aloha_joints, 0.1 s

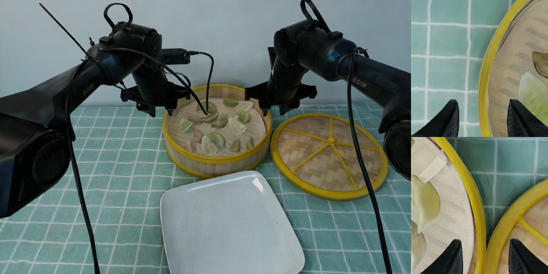R joints 19 133 -119 -8 62 23, 516 -131 97, 33 0 -94, -1 -100 0, 31. L joints -20 133 -121 5 62 -21, 519 124 100, 33 0 -94, -1 -100 0, 32. Camera 14 13 538, 69 2 -72, -1 -100 -3
[-0.345, 2.325, -2.115, 0.080, 1.086, -0.368, 0.32, 0.330, 2.315, -2.078, -0.141, 1.084, 0.409, 0.32]

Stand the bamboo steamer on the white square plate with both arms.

[-0.345, 2.344, -2.022, 0.084, 0.955, -0.381, 0.31, 0.332, 2.341, -1.998, -0.152, 0.968, 0.430, 0.31]
